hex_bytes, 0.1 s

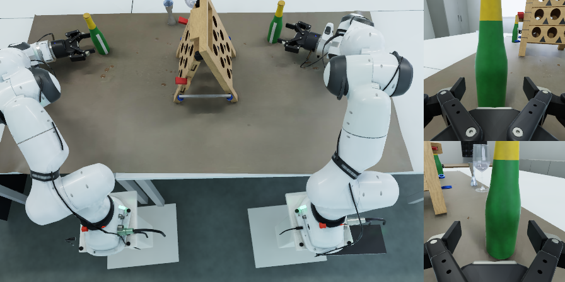R 283 1086 966, -87 11 47, 47 -2 88, 87. L -528 1091 926, 95 9 31, 31 -1 -95, 87. Camera 1160, -1 92 39, 100 2 0

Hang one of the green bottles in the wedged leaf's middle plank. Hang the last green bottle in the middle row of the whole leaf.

7FC8018408038017EE0018028008447FB80D7F3000
